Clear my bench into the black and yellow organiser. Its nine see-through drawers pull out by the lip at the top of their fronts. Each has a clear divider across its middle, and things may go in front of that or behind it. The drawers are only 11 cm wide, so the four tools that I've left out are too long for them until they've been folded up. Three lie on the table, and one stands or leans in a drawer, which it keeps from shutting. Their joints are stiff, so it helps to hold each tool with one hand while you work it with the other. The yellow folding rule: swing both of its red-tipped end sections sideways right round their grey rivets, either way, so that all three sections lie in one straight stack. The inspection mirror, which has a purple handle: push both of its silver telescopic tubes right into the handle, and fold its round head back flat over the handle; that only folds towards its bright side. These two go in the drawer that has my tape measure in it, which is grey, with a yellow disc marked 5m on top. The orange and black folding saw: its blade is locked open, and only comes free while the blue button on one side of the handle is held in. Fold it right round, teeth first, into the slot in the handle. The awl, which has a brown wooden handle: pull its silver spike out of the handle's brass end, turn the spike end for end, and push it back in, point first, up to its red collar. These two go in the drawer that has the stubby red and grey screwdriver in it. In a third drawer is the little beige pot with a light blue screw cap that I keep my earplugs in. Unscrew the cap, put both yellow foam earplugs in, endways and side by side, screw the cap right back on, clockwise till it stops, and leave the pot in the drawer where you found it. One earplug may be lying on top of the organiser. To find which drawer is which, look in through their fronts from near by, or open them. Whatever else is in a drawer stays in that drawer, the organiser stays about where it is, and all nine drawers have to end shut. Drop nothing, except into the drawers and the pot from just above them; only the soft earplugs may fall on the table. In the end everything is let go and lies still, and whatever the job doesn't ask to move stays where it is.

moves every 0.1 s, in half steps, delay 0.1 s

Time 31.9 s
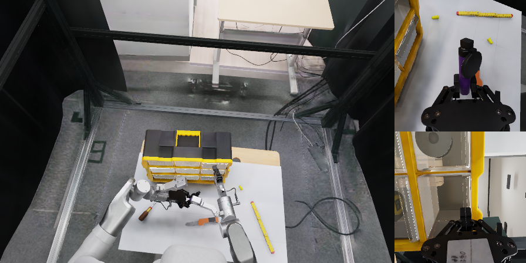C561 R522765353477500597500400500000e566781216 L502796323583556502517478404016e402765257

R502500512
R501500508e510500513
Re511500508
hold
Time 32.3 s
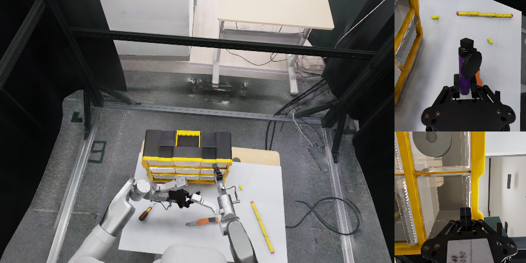C561 R522765355478500597500400500000e566781218 L502796323583556502517478404016e402765257

hold
hold
R500508472 L489498506
R499516443 L478494512
R496516446500498500500 L480494513
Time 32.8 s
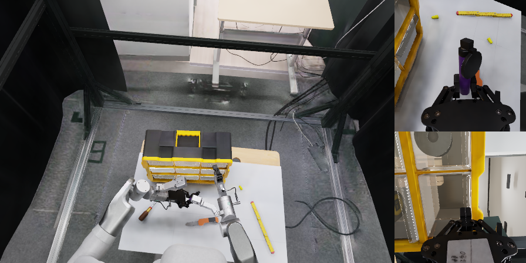C561 R522765353478500597500400500000e567780217 L501796323583556501516478404016e402764257

R498540474498494500524 L482494515500500502490
R499558496500492500524 L482494513
R504570501498494498519 L480494513
R504544499498496498505 L485496508
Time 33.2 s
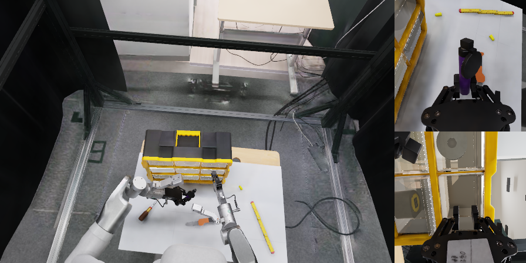C561 R521772347474499597501400499020e570779210 L497795325582557501516478404016e400763258

R504534501 L489496508e487484510
R502534502500496498500 L489496508498500502490e486484512
R500536502 L487500508
R503526504 L492498503
